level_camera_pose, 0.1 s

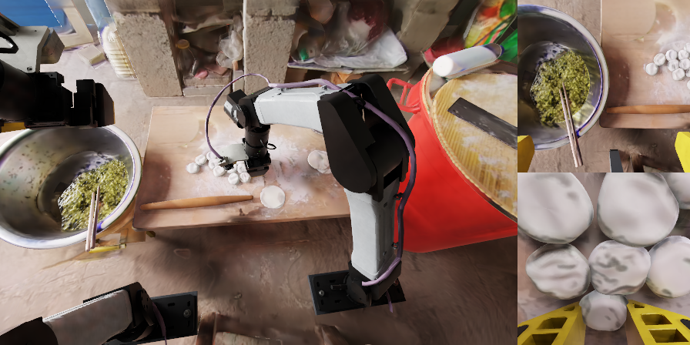R 29 588 360, 1 100 -1, -26 1 97, 24. L -268 287 249, -5 90 44, 99 -1 14, 94. Camera 601, 6 86 50, 100 -7 0
R507647340501600499474501597024 L433572312495590544599499514094

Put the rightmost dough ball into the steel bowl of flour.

R507639340500600500473501596023
